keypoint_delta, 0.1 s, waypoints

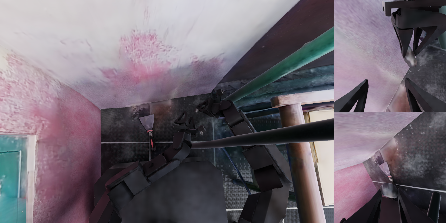R 209 907 163, -62 77 15, 69 63 -36, 25. L 140 861 116, 25 37 89, 63 64 -44, 55. Camera 1138, 4 99 16, 100 -4 0

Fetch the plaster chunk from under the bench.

R474479512510506507487488514 L511501502502504497495500501
